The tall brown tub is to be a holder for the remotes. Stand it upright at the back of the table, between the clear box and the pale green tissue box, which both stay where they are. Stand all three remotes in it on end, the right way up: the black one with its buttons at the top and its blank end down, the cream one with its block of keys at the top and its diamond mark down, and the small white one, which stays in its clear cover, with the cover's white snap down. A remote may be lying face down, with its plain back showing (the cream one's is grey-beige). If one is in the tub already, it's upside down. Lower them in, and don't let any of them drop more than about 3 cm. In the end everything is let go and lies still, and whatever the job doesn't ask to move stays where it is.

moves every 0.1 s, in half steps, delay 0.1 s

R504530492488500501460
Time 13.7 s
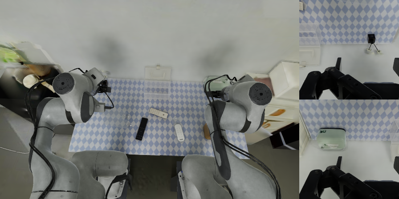C561 R589686358505587549400503506088e564646209 L435687364501588547400498506087e443646214

R509558484476500501460
R513578477468500501460
R519588475464500502464
R525592473460500502474
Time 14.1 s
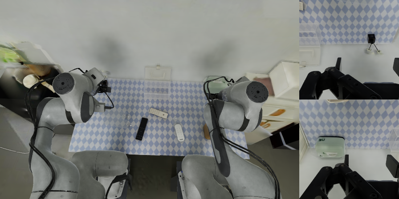C561 R589696356504592540400502505057e565643212 L435687364501588547400498506087e443646214

R527592473460498502483
R529592473460498500493
R529592473460498500500
R529592471460498500500
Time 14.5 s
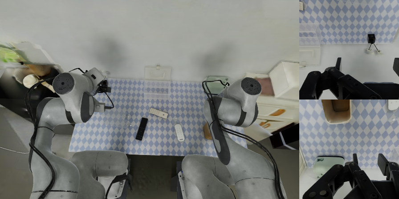C561 R590710352502597522400501505040e566636220 L435687364501588547400498506087e443646214

R531594471460496500500
R531594471460496502500
R531594471460496502500
R525566479470498501500
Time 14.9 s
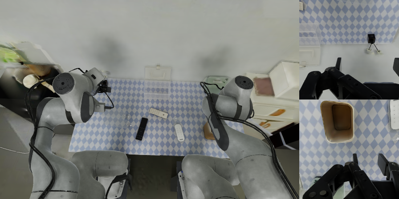C561 R592724348501600504400501504040e567629231 L435687364501588547400498506087e443646214

R525566481470498499500
R527562485472498499500
R527562485472496499500
R528550491476498499500
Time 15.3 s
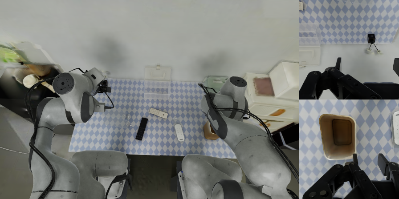C561 R593735344500600491400501504040e569624241 L435687364501588547400498506087e443646214

R526544495480498501500
R526538499482498501500
R526534501486498501500
R524528501488496499500
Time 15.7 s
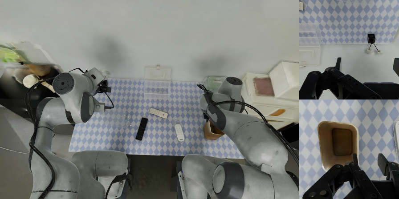C561 R594741342499598482400500504040e570621250 L435687364501588547400498506087e443646214

R524524503490496498500
R522516505492496498500
R520514505494498498500
R520514505494498498500
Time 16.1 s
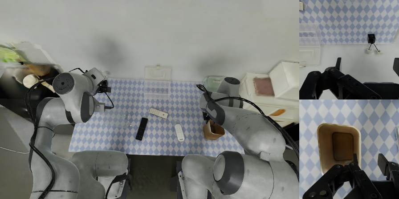C561 R595745341499597476400500504040e571619256 L435687364501588547400498506087e443646214

R520516503494498498500
R520514505
R520510505
R520504507
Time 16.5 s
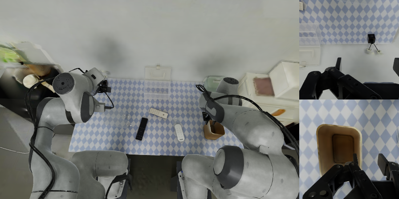C561 R595747341499596474400500504040e571619259 L435687364501588547400498506087e443646214

R518500507
R518496507
R518496507
R518496507
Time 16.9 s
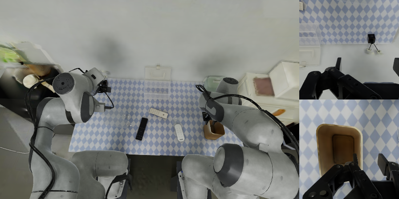C561 R595748341499596473400500504040e572619260 L435687364501588547400498506087e443646214

R514498505
R510500504
R504502502
hold
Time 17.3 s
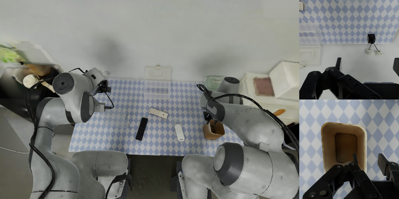C561 R597747342500596474400501503040e572619261 L435687364501588547400498506087e443646214

hold
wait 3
R498514496
R498528492
R497538488
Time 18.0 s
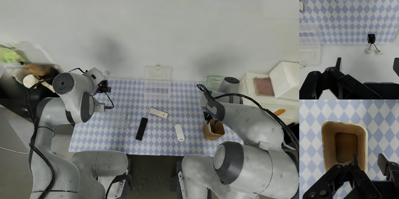C561 R598748342500597474400501503040e572619262 L435687364501588547400498506087e443646214

R497542484498498502500
R497532486
R497526488
R498522490
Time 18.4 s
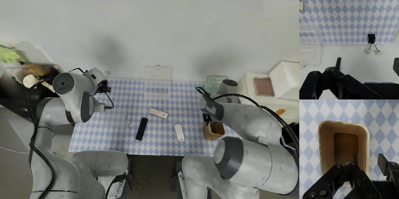C561 R598753341500596473400500502040e573619265 L435687364501588547400498506087e443646214

R497522488
R497524488
R497520488
R497518488
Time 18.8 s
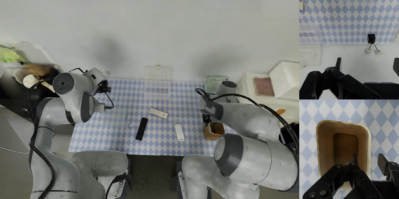C561 R597755341500596473400500502040e573618267 L435687364501588547400498506087e443646214

R497516488
R498512490
R498510490
R498506492
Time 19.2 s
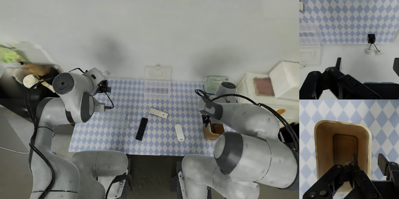C561 R597757340500596473400500502040e573618268 L435687364501588547400498506087e443646214

R500506492
R500504492502500500460
R500504492502500500460
R498504492500500500463
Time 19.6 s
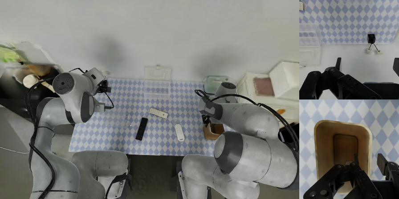C561 R597758340500596473400500501028e573618268 L435687364501588547400498506087e443646214

R498502492500500500472
R498498496500500500481
R500498498502500500491
R500496500
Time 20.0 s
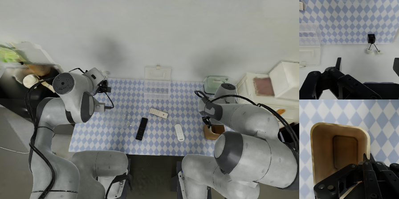C561 R597758339500596473400500501003e573618268 L435687364501588547400498506087e443646214

hold
hold
hold
hold
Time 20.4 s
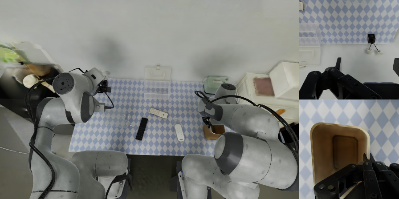C561 R597758339500596473400500501003e573618267 L435687364501588547400498506087e443646214

hold
hold
hold
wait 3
R498482506498496500498 L512528501492504500487
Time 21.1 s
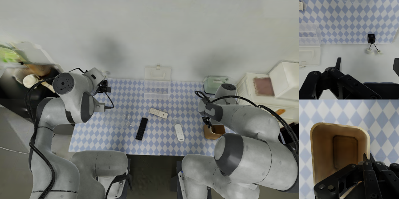C561 R597758339500597474400500501003e573618266 L435687364501588547400498506087e443646215

R497462512498492500498 L526554505482508503487
R493444520498488500498 L538578506474512503490
R493448516498490500498 L534564506478512503500
R485454527498484498498 L536566508476512503500
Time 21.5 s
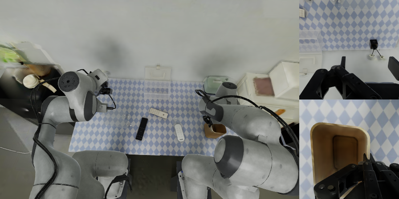C561 R598753341500597475400500498003e573619265 L439696364502592540400498509075e442642218

R480464533496478498498 L538570508476512503500
R476468539494472498498 L544578508474514503500
R479476531494478498498 L534558506480510501500
R480482537494476500498 L538560508480510501500
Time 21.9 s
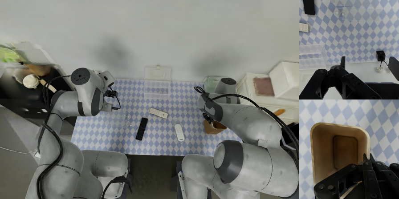C561 R596749345504597477401501487003e572619263 L443706364502596528401497515075e440636226

R480488543492472500498 L542562508478510501500
R478490551492466498498 L549570510476510501500
R480494543492474498498 L541552512482508501500
R478496547492474498498 L543554514482506501500
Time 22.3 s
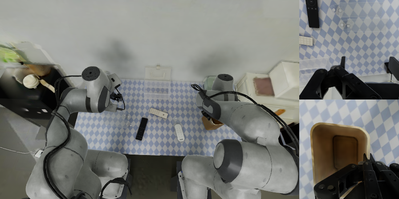C561 R595747350507597478403501475003e572619265 L448715364501598518402498519075e440631233

R478496549492470498498 L547558514480506503500
R477496557492466498498 L555568511478506503500
R480496547492474498498 L545550512484504503500
R478498551492474498498 L547554512482502503500
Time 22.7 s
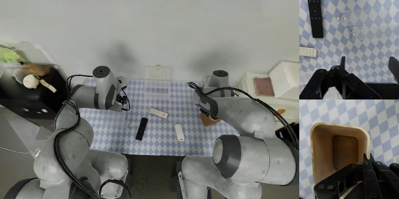C561 R593746356511597479408501460003e572618269 L454726363500600507403498524075e440625245

R477500555492470498498 L549558512480502503500
R475498563494466498498 L556568509478502503500
R476500551494474498498 L547552512484500503500
R475502555494474498498 L551556512484500503500
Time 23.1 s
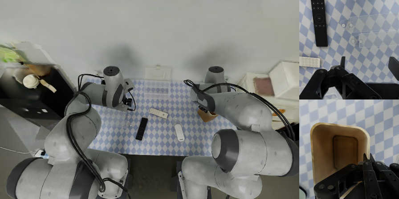C561 R592745361514597480414501449003e572618273 L459734363498600499404498527075e442621255

R473502561494470498498 L552560510482498503500
R471502569494466498498 L560568507480498503500
R475504557496474500498 L549552510484498503500
R473506561496474500498 L552556510484498503500
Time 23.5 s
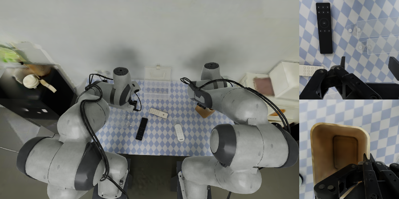C561 R590745369517597481424501436003e572619279 L466745362495599488404499528075e445619269

R473506565496470500498 L554560507482498503500
R469506573496466498498 L562570505480498503500
R471506561498474498498 L550554508486498503500
R469510566498474498498 L554558507486496503500
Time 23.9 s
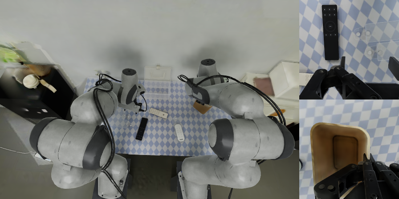C561 R588744376520597483433501425003e571620284 L472754361493598480404499529075e448619281

R467512568498470500498 L556562505484496503500
R465512576498466500498 L564570501482496503500
R469512562498474500498 L552554504486496503500
R467514568498472500498 L554558504486496503500
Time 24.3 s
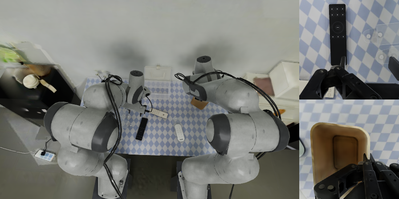C561 R586744383522597486445501417003e571621288 L479762360491596472404500529075e452621294

R465516576498468500498 L558562503484494503500
R464516578498466500498 L558562503484494503500
R458522590498460498498 L560564501484494505500
R455528600498454498498 L560564501484496505500
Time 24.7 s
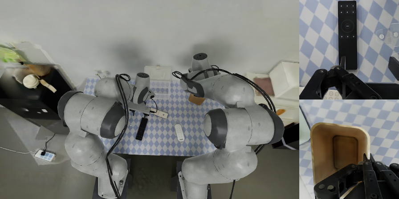C561 R584745391524597490459501409003e570622294 L485771359490593465404500528075e456625305

R460526584498464500498 L548548502488496503500
R460532584498464500498 L540536502490496502500
R462534582498466500498 L530524503492496502500
R465530570498472500498 L524512505494496500500
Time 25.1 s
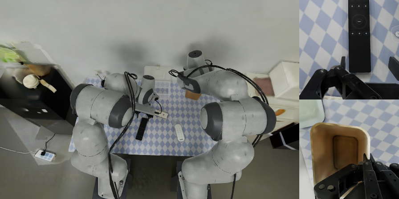C561 R581747401526596495477501403003e569625301 L490779359488591460404500528075e460629314

R463534562498476500498 L518502503
R465536556498478500498 L514496501
R466534548498482500498 L512494499
R470536539498486500498 L510492498
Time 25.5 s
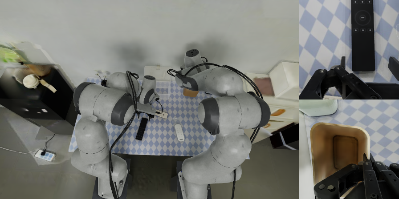C561 R580750407527596497488501401003e569627306 L491780360489591460404500527075e461631316

R471536531498490502498 L510492498
R471536527500492502498 L508492498
R473530523 L506494498
R475528519 L502498500
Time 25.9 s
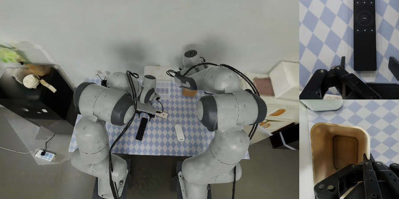C561 R579754410527596498492501400003e569629310 L492779359489590458404501526075e461631316

R475528517
R477528517
R477528515
R477526515
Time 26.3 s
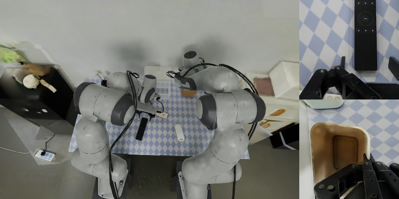C561 R579756410527596498492501400003e569629311 L492779359489590458403500526075e461631316

R477522515
R479518515
R479516515
R479514515
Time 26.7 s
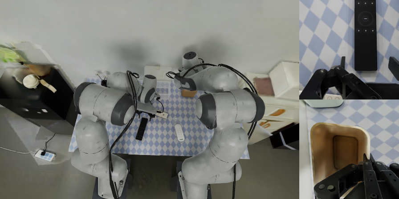C561 R578757410527596499493500400003e568630312 L492779359489590458403500526075e461631316

R479512513
R482510509
R488506505
R496502502
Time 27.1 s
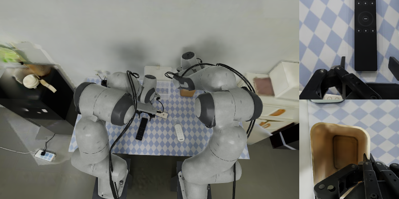C561 R576758412526596499494500400003e568631313 L492779359489590458403500526075e461631316

hold
hold
hold
hold
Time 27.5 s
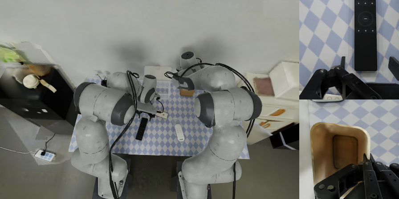C561 R576758412526596499493501400003e568631314 L492779359489590458403500526075e461631316

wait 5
R502500496498500500528 L498518498
R502500496498500500528 L496536496
R496472494498500500525 L496542496
R490440492500500500516 L496542496
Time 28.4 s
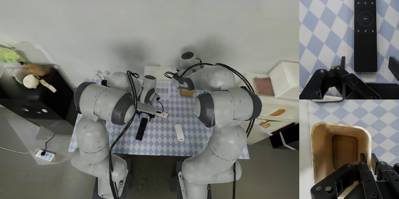C561 R576759412527596499493501400022e568631313 L492782359489590457403500526075e461632317

R486422491500500500508 L498532498
R481408471502500502500 L498522500
R480404451504498504500 L500516502
R481420443504498504500 L500510504
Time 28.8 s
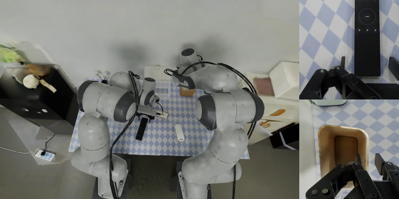C561 R575749412527596500492502400030e568628308 L492786358489590457403501525075e462634320

R487430429506496506500 L500508504
R489440424504496506500 L498506504
R489448426504496506500 L498504504
R489460442504496506500 L498504504
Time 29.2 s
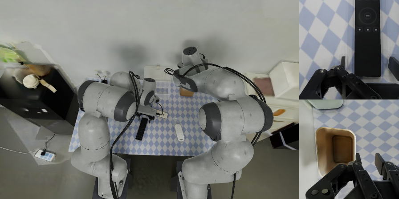C561 R574740405526596503491505401030e568624298 L492786358489590457403501525075e462634320

R490468446504494504500 L500504504
R490476452504494504500 L498504502
R490480456504494506500 L498504500
R490480462504494506500 L496502498
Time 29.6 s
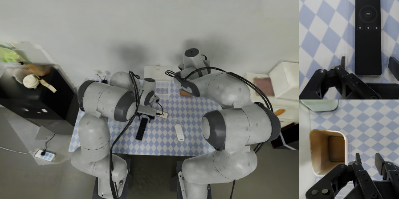C561 R574737400526597504491506401030e569621291 L492786359490590458403501525075e462634320

R488480466504494506500 L496502498
R491484474504494506500 L496500498
R491486474504494506500 L496500498502500500460
R491486474506494506500 L498500498502500500460
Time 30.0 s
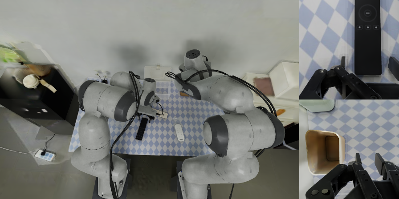C561 R574735397525597505492507401030e569620287 L492787359489590458403500526073e463634320

R491486474506494506500 L498498498500500500460
R491488478506494504500 L500496498500500500460
R491488482504494504500 L500492498500500500460
R491490486504494504500 L500494496500500500460
